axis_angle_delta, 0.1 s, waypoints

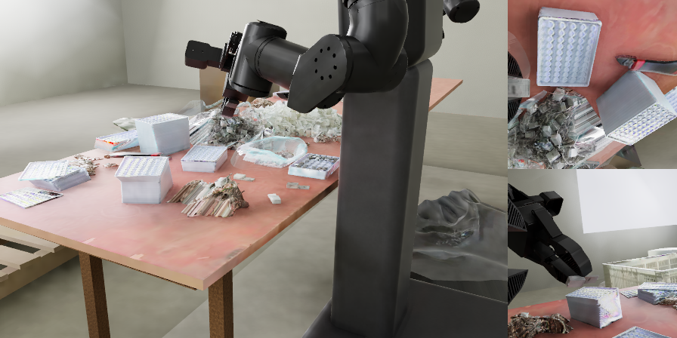R 263 -118 208, 41 91 -5, -11 0 -99, 34. L 351 1 160, 57 -48 -67, 23 -68 69, 17. Camera -284 979 391, 47 -82 -31, -87 -50 0

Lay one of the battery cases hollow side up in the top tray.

right position: 0.0 -0.1 -0.1; rotation: -0.59 -0.14 0.79 0.5; gripper: 3.4
left position: 3.6 -0.1 -2.8; rotation: 0.99 0.09 0.12 20.3; gripper: 1.2
